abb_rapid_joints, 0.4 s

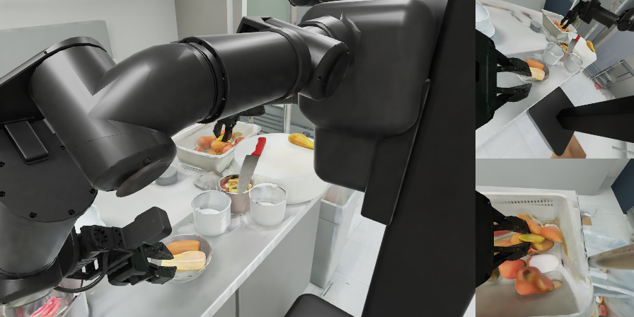R joints -45 -19 31 -47 -120 -7 -56, 642 -320 60, 40 -9 -91, -91 -7 -40, 21. L joints -17 95 -64 -86 -13 -60 -11, 203 360 145, 4 -69 -72, -80 41 -44, 20. Camera -227 663 685, 54 -69 -48, -79 -61 -1
T_ROB_R: MoveAbsJ [-44.7,-19.4,30.9,-47.3,-119.8,-7.1,-55.9], vmax, fine, tool0;
T_ROB_R: g_MoveTo 20.7;
T_ROB_L: MoveAbsJ [-17.2,94.9,-64.3,-86.4,-13.2,-59.6,-11.1], vmax, fine, tool0;
T_ROB_L: g_MoveTo 20.5;

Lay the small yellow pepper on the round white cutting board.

T_ROB_R: MoveAbsJ [-44.1,-20.2,30.5,-49.9,-119.7,-7.8,-57.7], vmax, fine, tool0;
T_ROB_R: g_MoveTo 14.4;
T_ROB_L: g_MoveTo 20.8;
